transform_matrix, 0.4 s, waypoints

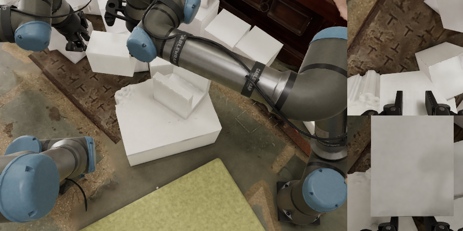R 371 166 304, 1 16 -99, 100 -1 0, 36. L 371 328 307, 20 -17 -96, 98 -1 21, 32. Camera -253 -13 1106, 44 3 -90, 11 -99 2
right matrix: 0.013 1.000 0.006 0.371 0.987 -0.013 0.161 0.166 0.161 0.004 -0.987 0.304; gripper: 0.036
left matrix: 0.050 0.978 0.205 0.371 0.985 -0.014 -0.173 0.328 -0.167 0.210 -0.963 0.307; gripper: 0.032

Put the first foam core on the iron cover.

right matrix: -0.087 0.996 -0.010 0.373 0.981 0.088 0.171 0.191 0.172 0.005 -0.985 0.289
left matrix: -0.045 0.974 0.221 0.359 0.983 0.082 -0.163 0.347 -0.177 0.210 -0.961 0.292
